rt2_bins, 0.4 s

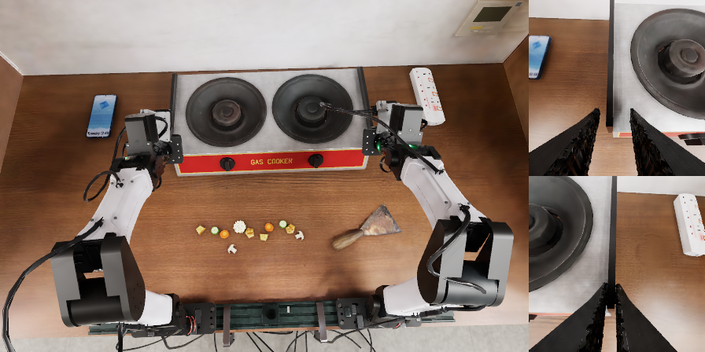R 440 -276 121, 64 0 -77, 0 -100 0, 8. L 433 264 127, 64 -2 -77, -1 -100 1, 42. Camera 31 23 899, 36 -1 -93, -3 -100 -1

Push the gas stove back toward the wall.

0 128 128 128 128 128 128 255 131 128 124 129 126 129 142
